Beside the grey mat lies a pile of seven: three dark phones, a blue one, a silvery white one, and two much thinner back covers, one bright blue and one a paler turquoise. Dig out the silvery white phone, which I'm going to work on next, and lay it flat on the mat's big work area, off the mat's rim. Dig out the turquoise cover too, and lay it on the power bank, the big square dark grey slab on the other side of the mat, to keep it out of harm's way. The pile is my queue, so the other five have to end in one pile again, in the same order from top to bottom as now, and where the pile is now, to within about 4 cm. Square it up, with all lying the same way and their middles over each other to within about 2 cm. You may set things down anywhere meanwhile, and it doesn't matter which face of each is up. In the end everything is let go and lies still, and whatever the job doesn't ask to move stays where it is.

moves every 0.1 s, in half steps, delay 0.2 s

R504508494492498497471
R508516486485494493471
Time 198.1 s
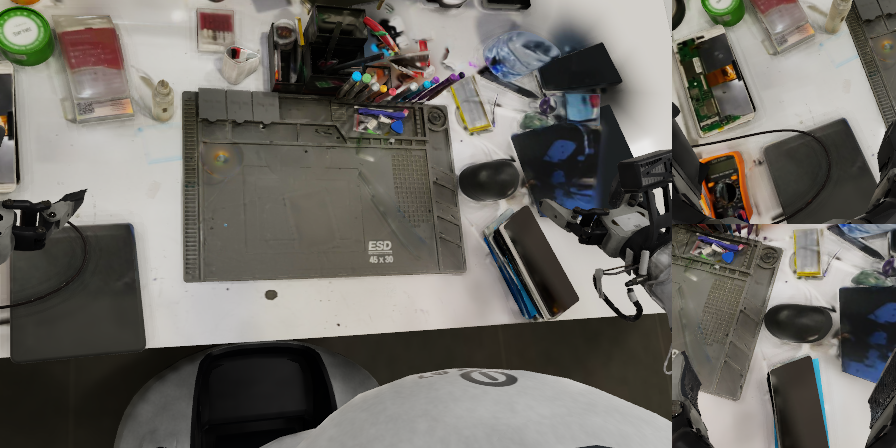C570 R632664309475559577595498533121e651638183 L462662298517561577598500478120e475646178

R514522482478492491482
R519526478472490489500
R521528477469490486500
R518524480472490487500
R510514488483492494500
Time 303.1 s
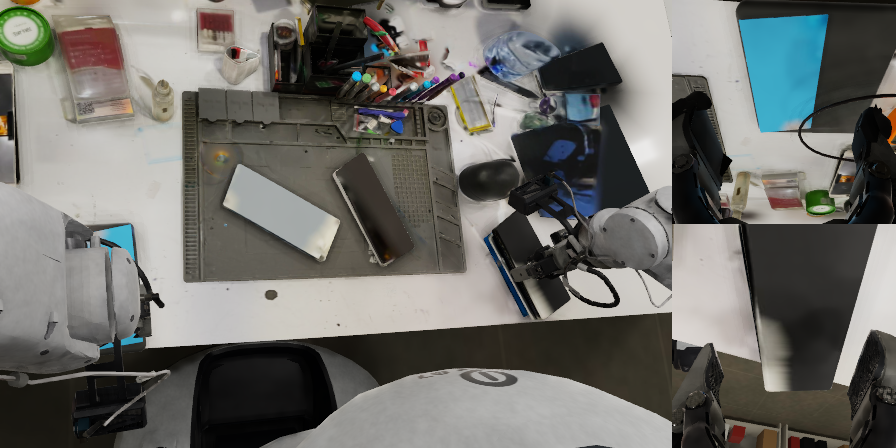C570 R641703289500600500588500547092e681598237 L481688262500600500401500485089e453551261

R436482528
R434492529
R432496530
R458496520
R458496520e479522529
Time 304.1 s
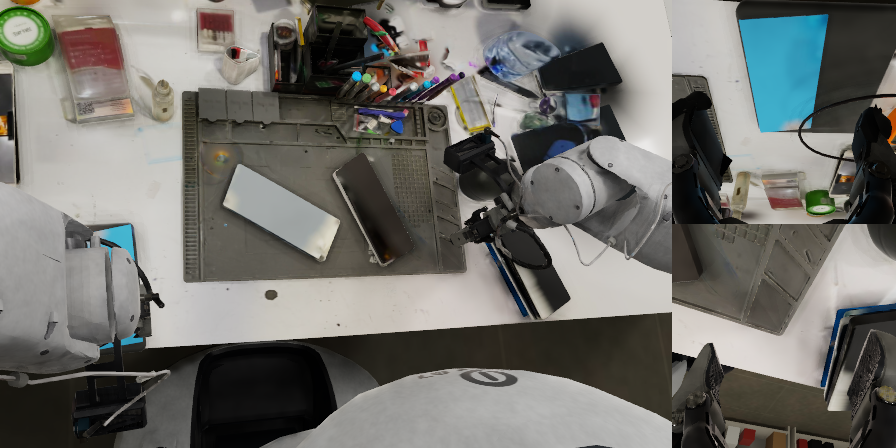C570 R612698300499600501588500547092e670606256 L481688262500600500401500485089e453551261

R430496531
R458496520
R458496520
R447496524
R430494529
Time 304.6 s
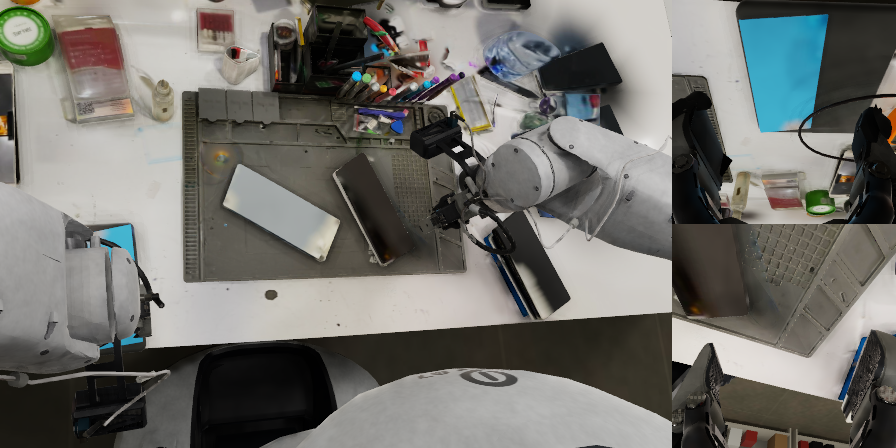C570 R600698304500600500588500547092e662609265 L481688262500600500401500485089e453551261

R458496520
R462496519
R459498522
R451496523e455492534
R462496519e462488529
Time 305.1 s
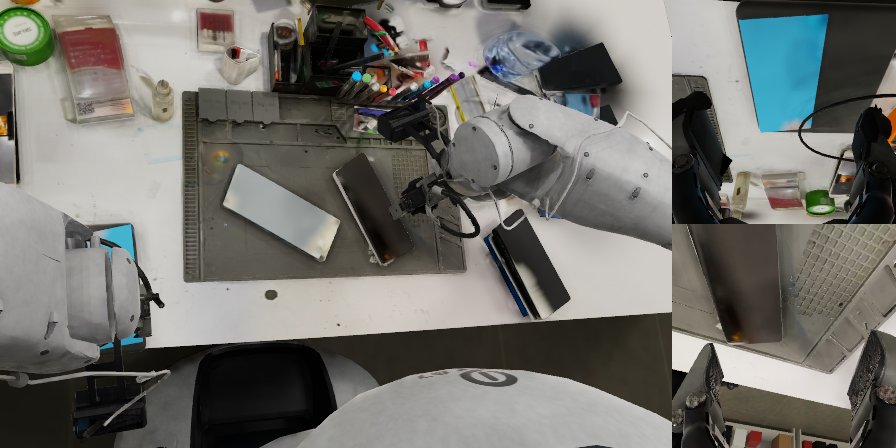C570 R586698310500600500588500547092e652611273 L481688262500600500401500485089e453551261

R475496518
R480498514
R483498511
R486498508
R488496509
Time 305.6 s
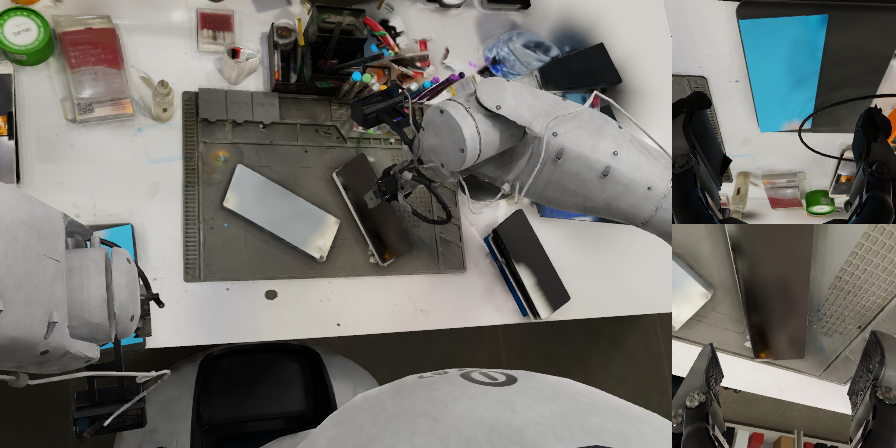C570 R579698312499600501588500548092e645611278 L481688262500600500401500485089e453551261

R490496508e485486512
R490496508e485484512
R493498511
R493498509
R496498506
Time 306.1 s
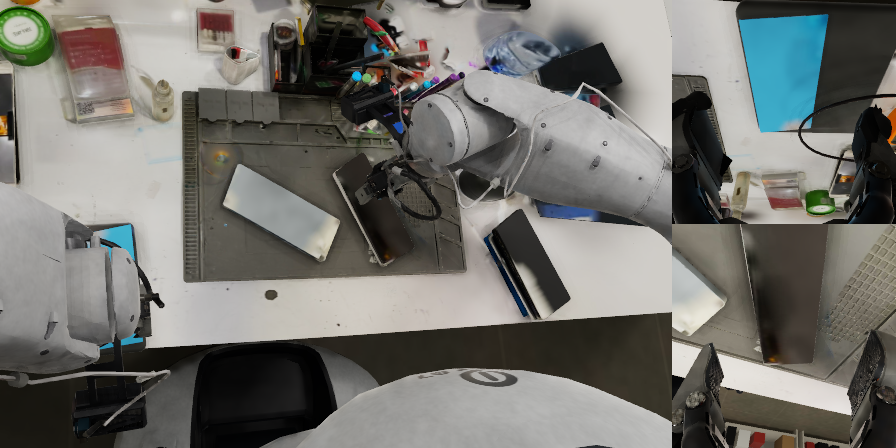C570 R575698313499600500588500547092e642609280 L481688262500600500401500485089e453551261

R500498504
hold
hold
hold
hold
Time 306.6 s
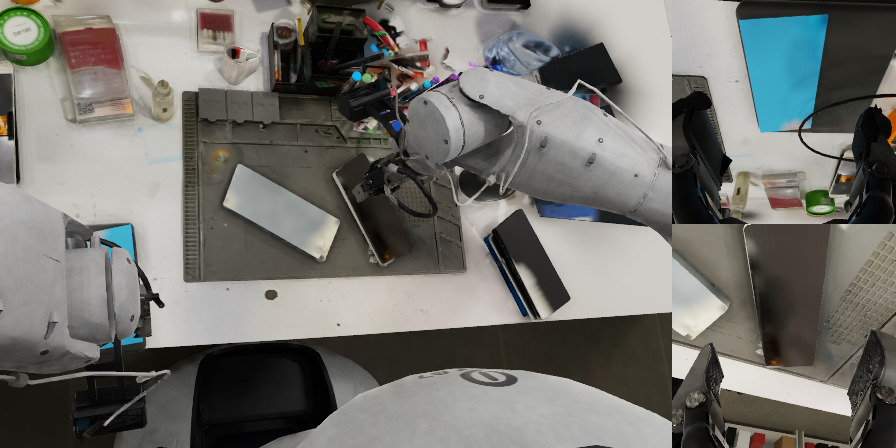C570 R575698314500600501588500547092e641610280 L481688262500600500401500485089e453551261

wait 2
R505524490499498498500
R509544479499496498500
R510540481
R508534488
R509536495500498500500
R509538490
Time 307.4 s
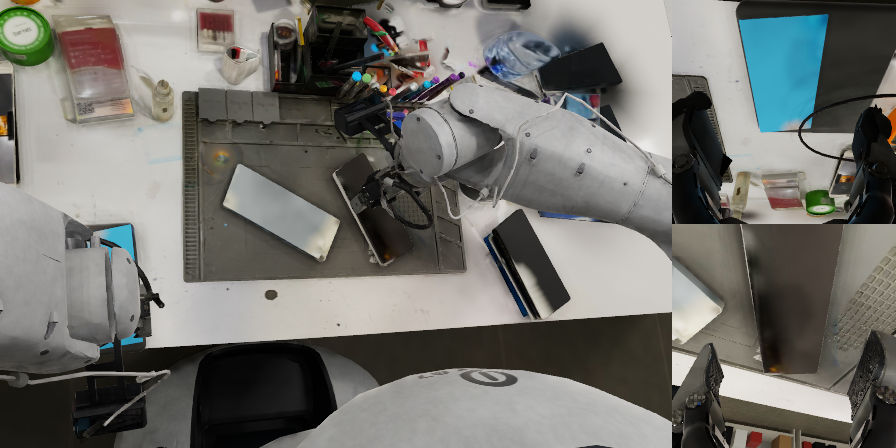C570 R575703311500600500587500549092e641612279 L481688262500600500401500485089e453551261

R508530493
R502524495
R504522499
R502518499
R502516499
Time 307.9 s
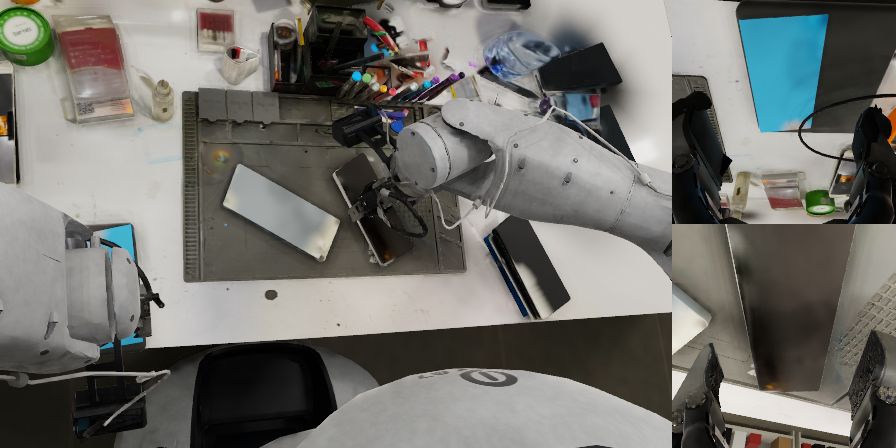C570 R577711310500600499587501549092e640615278 L481688262500600500401500485089e453551261

R502514499
R502514499
R502514499
R502512499
R503508501502498499460
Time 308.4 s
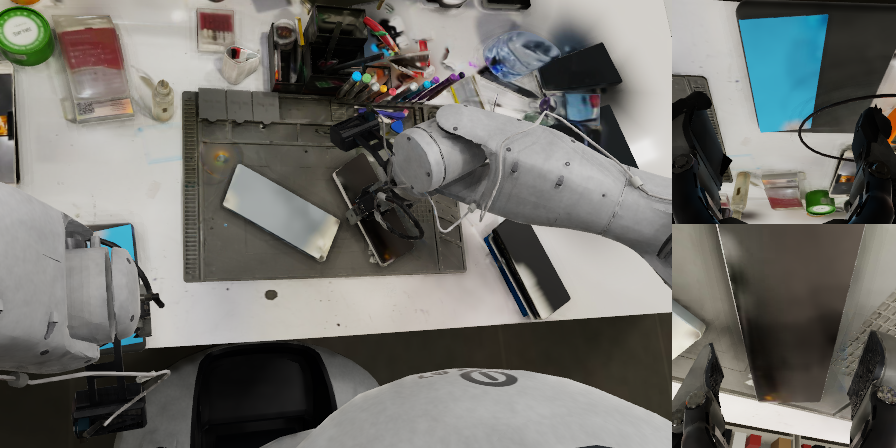C570 R577714310500600499587501549092e640616278 L481688262500600500401500485089e453551261

R503504501502498499460
R500504500502498499466
R500504500502498499485
R500502500502498499485
R502502499500500500485
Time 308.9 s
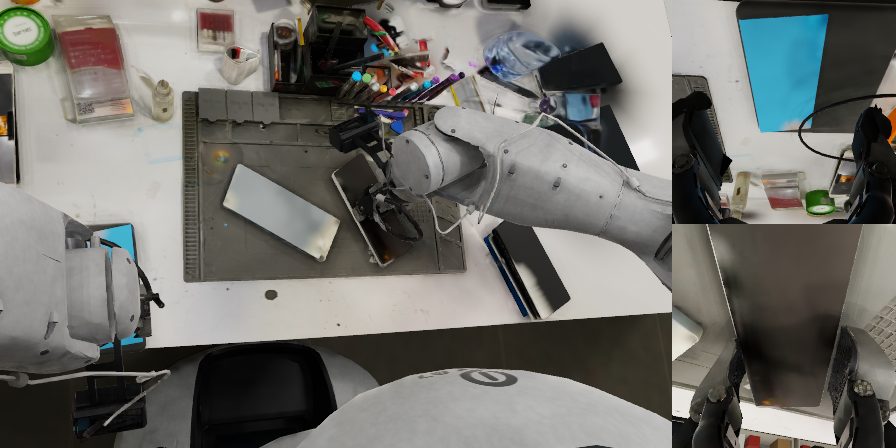C570 R577714310500600500587500550061e640617278 L481688262500600500401500485089e453551261

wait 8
R504476499
R504450499
R525420499
R545406494
R562432487
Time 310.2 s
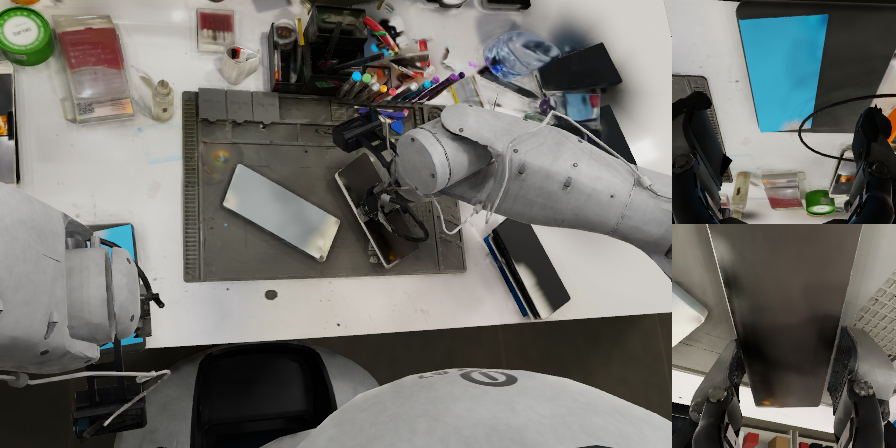C570 R579706308500600499586500550061e644613277 L481688262500600500401500485089e453551261

R565462484
R569480480
R572488481
R573492483
R574496481502504499490
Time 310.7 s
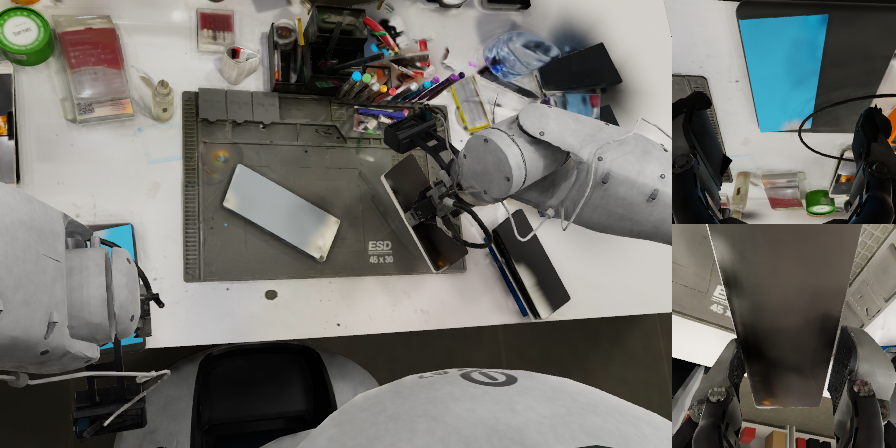C570 R593697304500600499587500550061e657606271 L481688262500600500401500485089e453551261

R545496489
R545496489
R557496487
R575498482
R545496489
